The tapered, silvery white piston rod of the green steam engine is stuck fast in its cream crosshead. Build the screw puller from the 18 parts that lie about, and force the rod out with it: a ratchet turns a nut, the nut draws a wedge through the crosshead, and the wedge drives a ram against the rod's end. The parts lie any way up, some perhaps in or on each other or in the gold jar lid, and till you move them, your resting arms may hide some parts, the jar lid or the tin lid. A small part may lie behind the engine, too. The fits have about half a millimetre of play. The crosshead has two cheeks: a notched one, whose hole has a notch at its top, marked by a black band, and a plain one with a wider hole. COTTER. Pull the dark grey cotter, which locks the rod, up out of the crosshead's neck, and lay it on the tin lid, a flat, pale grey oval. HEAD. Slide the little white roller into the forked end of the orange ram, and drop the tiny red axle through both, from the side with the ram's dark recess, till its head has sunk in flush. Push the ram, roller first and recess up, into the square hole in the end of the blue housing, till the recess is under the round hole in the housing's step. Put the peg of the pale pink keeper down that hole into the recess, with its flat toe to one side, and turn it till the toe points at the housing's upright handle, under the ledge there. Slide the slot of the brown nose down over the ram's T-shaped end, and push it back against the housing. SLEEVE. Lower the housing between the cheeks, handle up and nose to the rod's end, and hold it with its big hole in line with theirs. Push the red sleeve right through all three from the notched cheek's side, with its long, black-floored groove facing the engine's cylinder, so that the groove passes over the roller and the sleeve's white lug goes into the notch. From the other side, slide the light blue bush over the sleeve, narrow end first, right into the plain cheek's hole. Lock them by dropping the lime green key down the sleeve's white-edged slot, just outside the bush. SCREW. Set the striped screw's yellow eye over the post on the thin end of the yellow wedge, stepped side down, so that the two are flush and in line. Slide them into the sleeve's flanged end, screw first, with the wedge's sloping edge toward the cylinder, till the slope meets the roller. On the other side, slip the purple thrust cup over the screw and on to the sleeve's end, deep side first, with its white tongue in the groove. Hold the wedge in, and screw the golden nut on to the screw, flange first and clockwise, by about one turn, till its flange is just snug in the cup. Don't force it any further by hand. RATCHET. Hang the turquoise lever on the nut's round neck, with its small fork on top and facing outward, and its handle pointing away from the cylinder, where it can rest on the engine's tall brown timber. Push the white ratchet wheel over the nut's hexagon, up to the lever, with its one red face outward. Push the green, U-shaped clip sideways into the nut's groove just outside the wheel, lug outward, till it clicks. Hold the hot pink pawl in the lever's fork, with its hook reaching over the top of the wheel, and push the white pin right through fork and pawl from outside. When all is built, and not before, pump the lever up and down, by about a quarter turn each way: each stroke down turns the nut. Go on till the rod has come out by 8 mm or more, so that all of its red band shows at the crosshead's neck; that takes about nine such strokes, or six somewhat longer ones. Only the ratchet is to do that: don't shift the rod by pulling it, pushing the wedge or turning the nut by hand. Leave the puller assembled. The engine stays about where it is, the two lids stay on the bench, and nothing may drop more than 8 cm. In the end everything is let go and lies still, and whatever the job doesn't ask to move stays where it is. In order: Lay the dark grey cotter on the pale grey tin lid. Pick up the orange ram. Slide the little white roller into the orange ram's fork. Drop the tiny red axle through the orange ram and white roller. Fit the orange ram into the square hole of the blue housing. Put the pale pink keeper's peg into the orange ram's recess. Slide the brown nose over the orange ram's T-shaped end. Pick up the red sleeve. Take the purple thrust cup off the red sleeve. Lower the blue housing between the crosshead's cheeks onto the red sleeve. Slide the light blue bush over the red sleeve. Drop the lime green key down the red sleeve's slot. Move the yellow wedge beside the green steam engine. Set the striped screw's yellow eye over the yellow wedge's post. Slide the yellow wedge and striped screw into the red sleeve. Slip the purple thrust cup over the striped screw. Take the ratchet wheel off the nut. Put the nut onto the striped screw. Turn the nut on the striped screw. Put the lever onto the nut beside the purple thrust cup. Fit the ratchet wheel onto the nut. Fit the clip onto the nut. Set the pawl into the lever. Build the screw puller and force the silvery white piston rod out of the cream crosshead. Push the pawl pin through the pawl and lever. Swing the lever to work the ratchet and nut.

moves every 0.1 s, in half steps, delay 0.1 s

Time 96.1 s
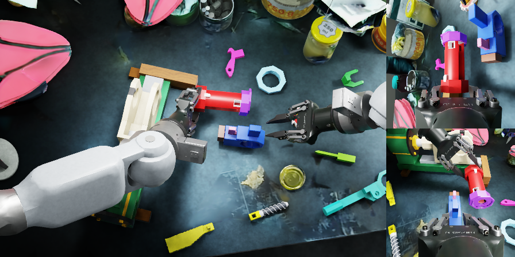C572 R545791350429570509514501599027e649708275 L508797370534568565493571429056e407713282

L494504503493498487490
L496502502
hold
hold
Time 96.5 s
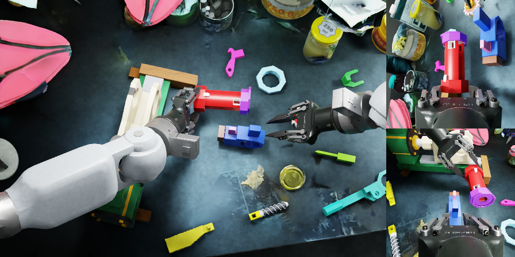C572 R545791350429570509514501599027e649708276 L507797370538568563498568427056e405713280

hold
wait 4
R497458532510498499540
R497414562520496500540
R495386588532496501531
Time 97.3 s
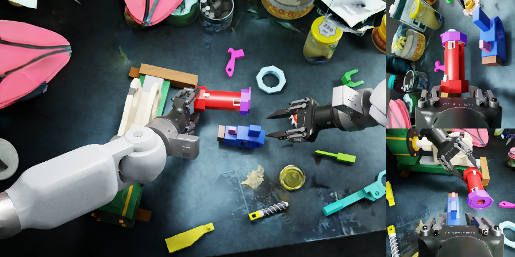C572 R544783355429569512512495599058e649707276 L507797370539568562499568427056e405713279

R497388586536494499511
R495396582544492500500
R495400584552492498500
R494428568556490499500
